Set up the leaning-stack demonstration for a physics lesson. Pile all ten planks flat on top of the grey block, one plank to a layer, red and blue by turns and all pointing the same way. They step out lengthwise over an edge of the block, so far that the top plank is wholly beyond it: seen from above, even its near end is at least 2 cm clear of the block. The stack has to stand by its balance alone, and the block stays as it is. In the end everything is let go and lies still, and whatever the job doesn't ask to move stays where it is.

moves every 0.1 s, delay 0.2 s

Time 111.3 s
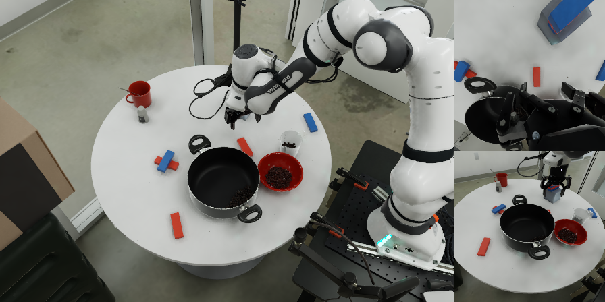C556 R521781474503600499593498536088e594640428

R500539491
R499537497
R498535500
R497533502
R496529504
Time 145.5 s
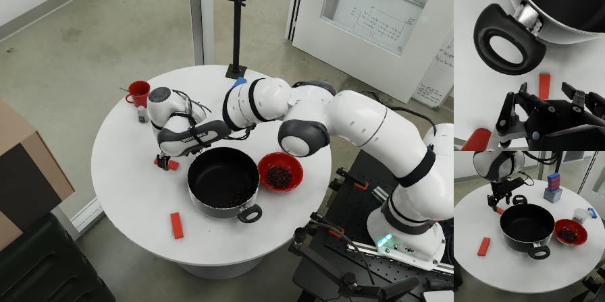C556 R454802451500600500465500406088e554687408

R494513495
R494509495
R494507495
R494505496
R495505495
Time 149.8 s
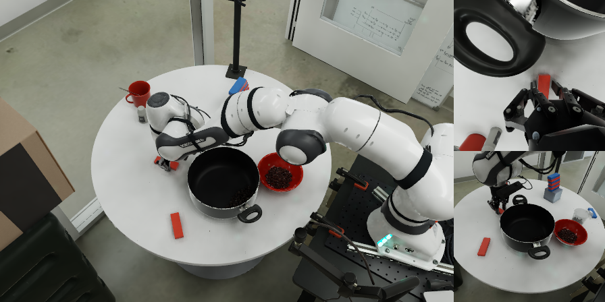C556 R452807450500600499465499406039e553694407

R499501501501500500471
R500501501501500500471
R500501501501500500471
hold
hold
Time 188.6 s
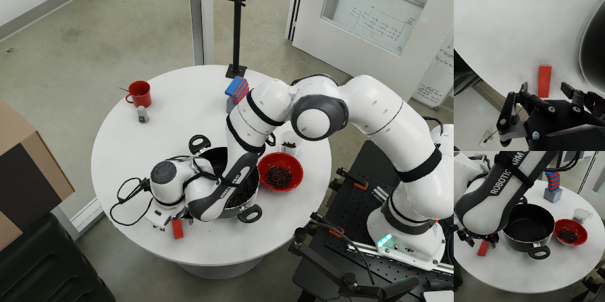C556 R463807388500600500597500526080e555671405

R499502499499500500460
R499501499499500500460
R498500500500500500460
R498500500500500500466
R498500500500500500471
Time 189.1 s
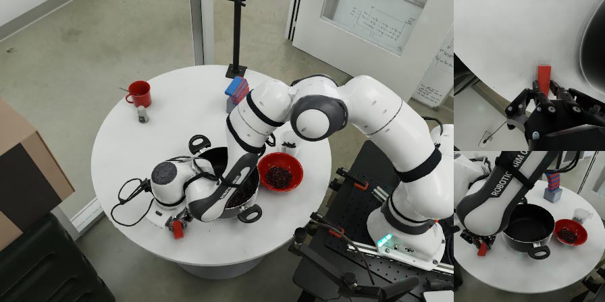C556 R463808388500600500597500525032e555672405

R498499500500500500471
R498499500500500500471
hold
hold
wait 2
R500488499
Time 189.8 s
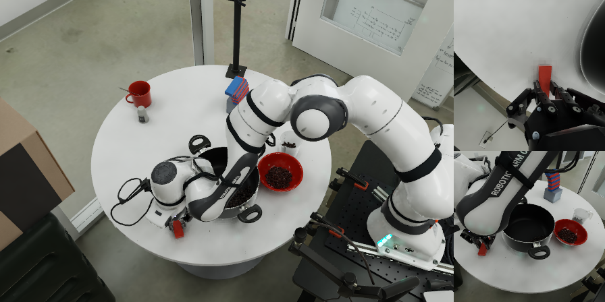C556 R463808388500600500597500525029e555672405

R500475499
R501453500
R504432501
R511417507
R519409512500500497490
R524432511500500496490
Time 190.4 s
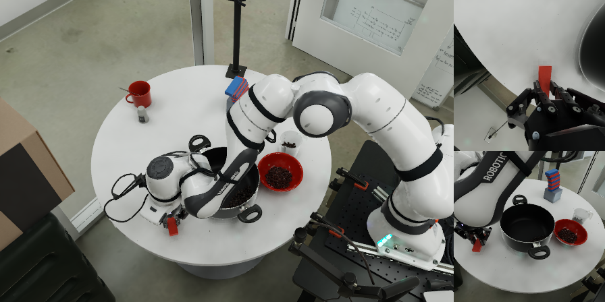C556 R458798388497600499597503525029e557667405

R532442524501502496490
R538450534500505496490
R541461542500508496490
R542468546500509496490
R542474545500510496490
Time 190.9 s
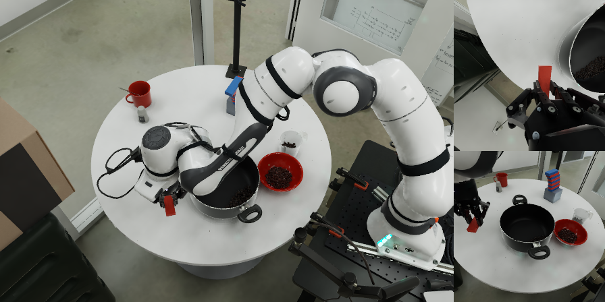C556 R460774395496600499598504521029e565652407

R536482531500507496490
R534484528499507496490
R533484529499507497490
R534483534499508497490
R532484529500506497490
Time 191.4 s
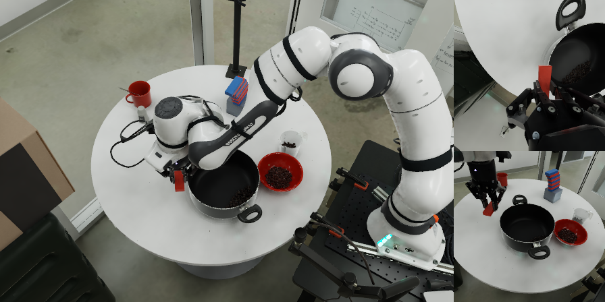C556 R467768412497600500600503509029e573645412

R532483531500506497490e521477498
R533483531500507497490
R534482536500508497490
R531484529500506497490
R532484532500506497490
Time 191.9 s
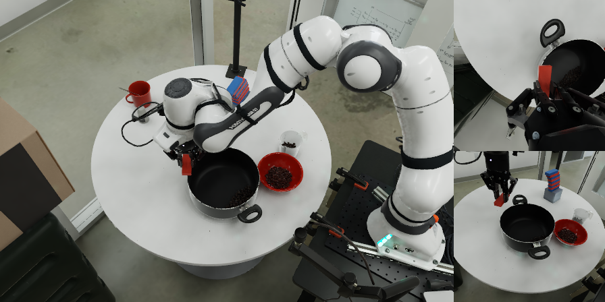C556 R472765425498600499600502500029e577642415

R533485533500507497490
R534484536500508497490
R531485529500506497490
R532485530499507497490
R532484531499507497490
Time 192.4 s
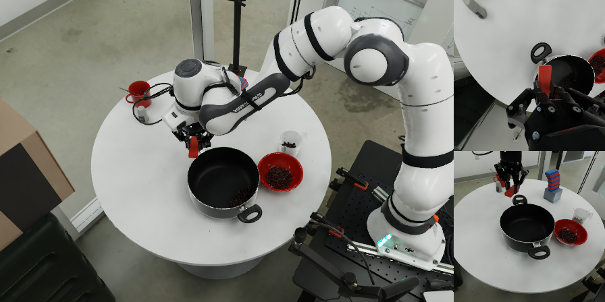C556 R478761439497600500599503490029e582640417

R533483535499508497490
R529485528499506497490
R529484530499507497490
R528484531499507497490
R528483535499508498490
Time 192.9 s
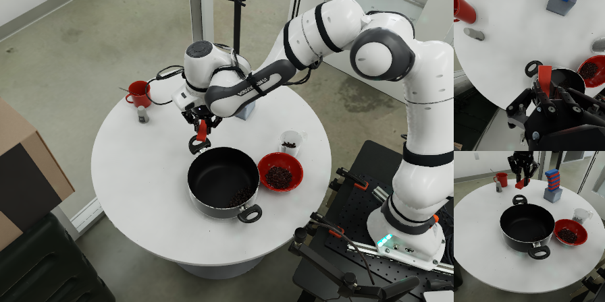C556 R485758453498600500598502481029e586638419

R524484529499506498490
R525484530499507498490
R525484531499507497490
R526483535498508497490
R523485528498507498490
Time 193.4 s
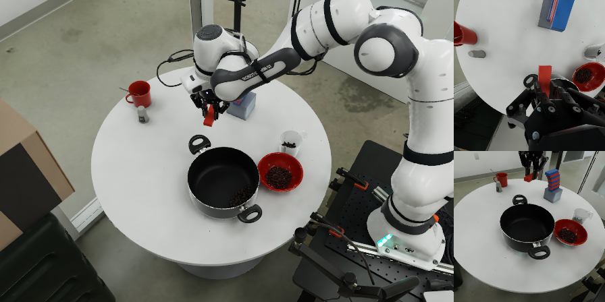C556 R491754466498600501596503472029e590637421

R523484530498507498490
R523485532498507498490
R524484535498508498490
R520487528498506498490
R519492526497506499490
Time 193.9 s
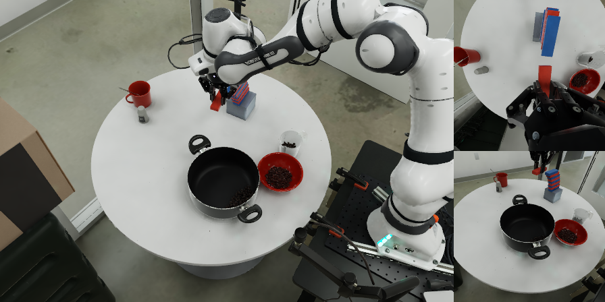C556 R497750480498600502593502462029e592637423

R516497522497506499490
R515500520496505499490
R513502517496505499490
R510503514496504499490
R507506507497502499490
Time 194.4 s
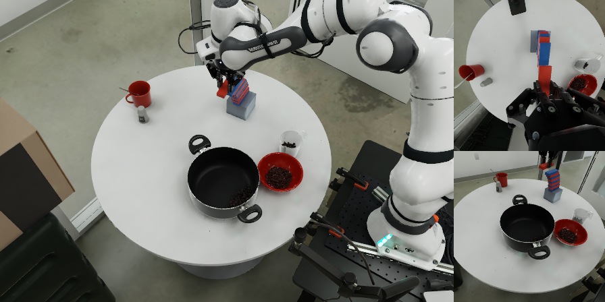C556 R502748490499600503590502456029e594638425

R505508502497501499490
R504509499497500499490
R504509498
R503509499
R503509500
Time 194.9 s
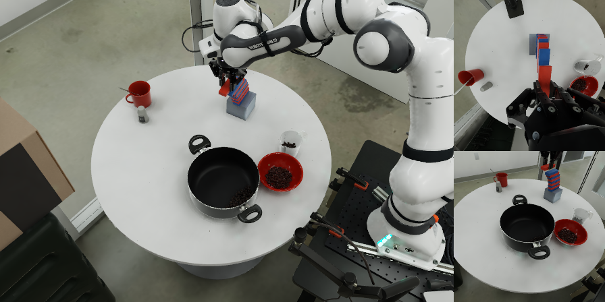C556 R504750494499600501588501453029e594640427

R503507501
R502504502
R502502502
R501501502
R502500502
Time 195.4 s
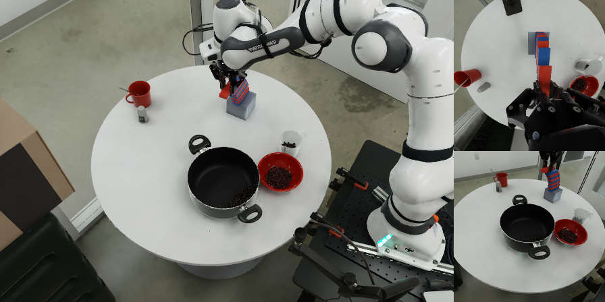C556 R504753493500600500588500453029e593641428

R502500502
hold
hold
hold
hold
R499500498
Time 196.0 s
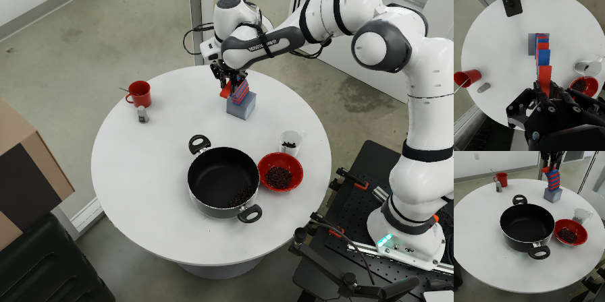C556 R505753494500600500588500453029e594641428

hold
hold
hold
hold
R500503499
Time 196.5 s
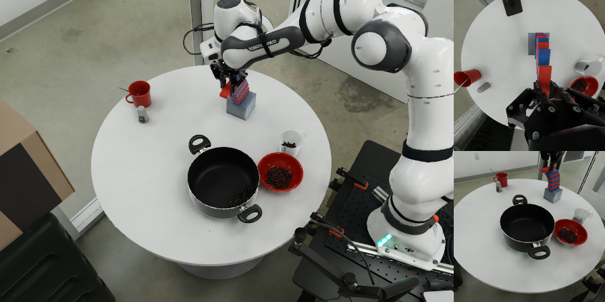C556 R505753494499600500588500453029e593641428

R500506499
R500507499500501500490
R500506499
R499504500
R499502501
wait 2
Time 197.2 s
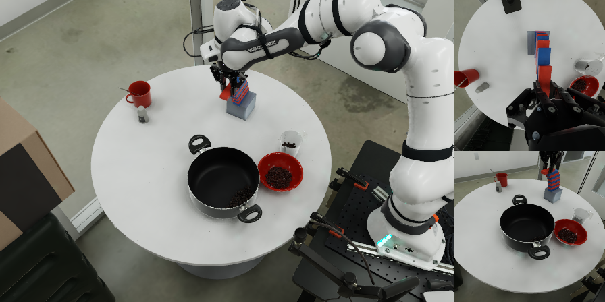C556 R505755493500600499588500453029e593642429

hold
hold
hold
hold
hold
hold
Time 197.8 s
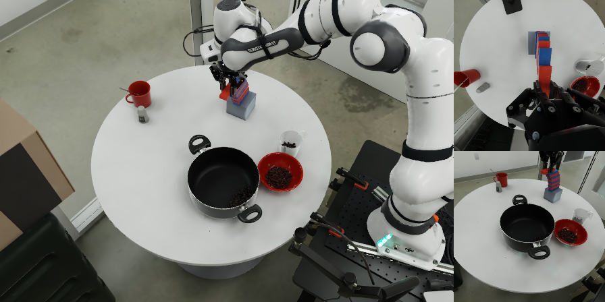C556 R504755494499600499588500453029e593642429

hold
R501500499500500500535
R501500500500500500535
R501500499500500500535
R501500499500500500526
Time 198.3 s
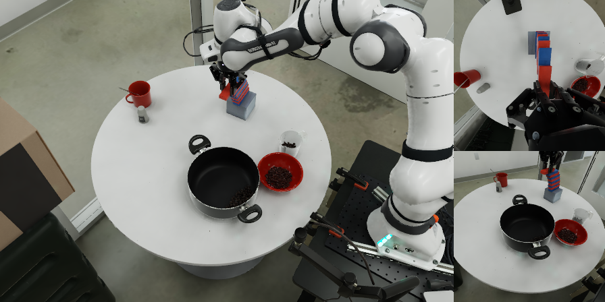C556 R504755494499600499588500452033e593642429

R501500499500500500516
R501500499500500500507
hold
hold
hold
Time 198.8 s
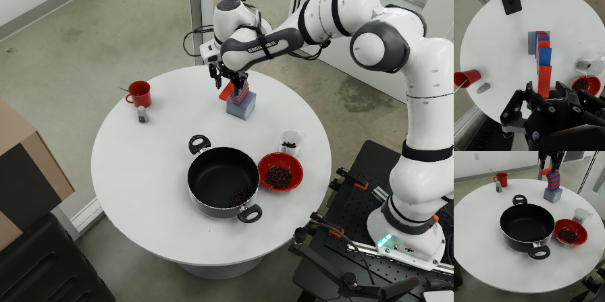C556 R504755493499600499588500452064e593642428

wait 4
R501490500
R501481500
R502465502
R503450502
R507444506499500499517
R511444511498499498517
R512455512497499499522
R511467511497498499512
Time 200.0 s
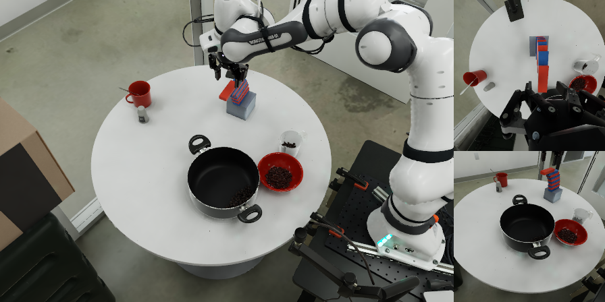C556 R504744496499600502587502451071e595638426

R507482506496498499507
R504491501496498499500
R501495497496498499500
R500496496496497500500
R499496496496497500500
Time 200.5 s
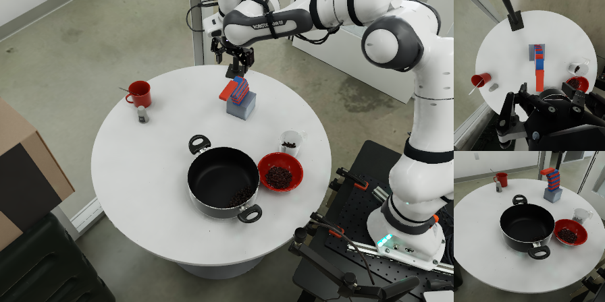C556 R508735500499600503587502450089e597636425

R500496497496498500500
R500496499497498500500
R499497500
hold
R498502501
